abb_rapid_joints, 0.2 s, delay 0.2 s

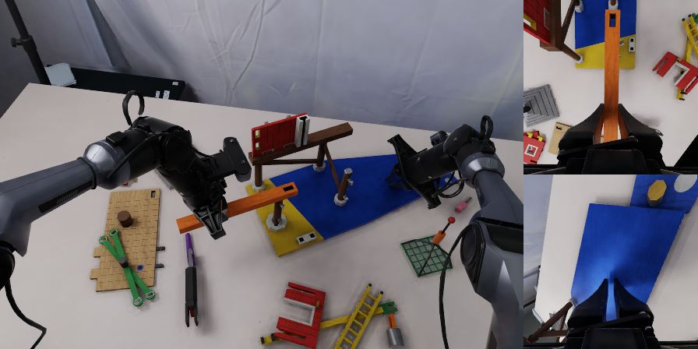R joints -3 144 -115 27 53 29, 555 -258 25, 30 33 -89, -67 -60 -45, 9. L joints -26 107 -78 -11 54 37, 353 84 128, 16 -23 -96, -85 -52 -2, 22. Camera -16 -55 734, 60 10 -79, 16 -99 0
T_ROB_R: MoveAbsJ [-3.2,144.5,-115.0,26.5,53.5,29.2], vmax, fine, tool0;
T_ROB_R: g_MoveTo 8.6;
T_ROB_L: MoveAbsJ [-26.4,107.4,-78.1,-11.0,53.6,37.4], vmax, fine, tool0;
T_ROB_L: g_MoveTo 21.7;

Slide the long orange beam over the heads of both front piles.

T_ROB_R: MoveAbsJ [-3.6,145.6,-115.3,26.1,52.9,28.6], vmax, fine, tool0;
T_ROB_R: g_MoveTo 8.0;
T_ROB_L: MoveAbsJ [-26.0,106.8,-76.7,-13.4,50.9,39.0], vmax, fine, tool0;
T_ROB_L: g_MoveTo 0.0;
